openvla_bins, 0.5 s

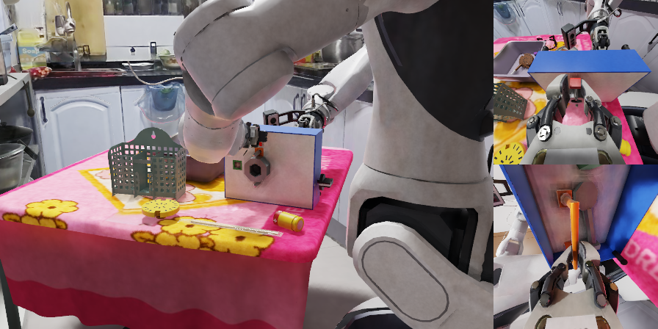R 122 -41 1111, -39 53 -76, 12 84 53, 10. L 20 -67 1037, 35 -4 94, 93 9 -34, 20. Camera 395, 0 -96 -28

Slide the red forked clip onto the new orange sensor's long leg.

128 128 128 128 128 128 0 131 132 134 137 131 126 0
